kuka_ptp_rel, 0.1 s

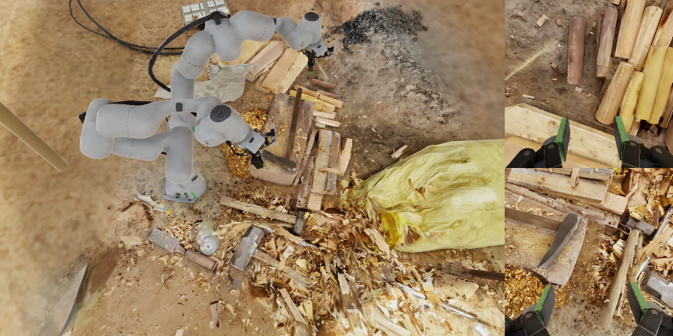R joints -2 -62 -8 -161 -5 125 -7, 346 -245 371, 44 0 -90, 3 -100 1, 88. L joints 0 27 19 -99 -14 133 42, 675 399 182, 17 3 -98, -25 -97 -7, 54. Camera 260 -875 1524, 3 45 -89, 100 -7 0

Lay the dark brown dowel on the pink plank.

L: PTP_REL {A1 1.04, A2 4.22, A3 -0.64, A4 5.17, A5 0.39, A6 -1.61, A7 0.35}
L: GRIP(54.4)
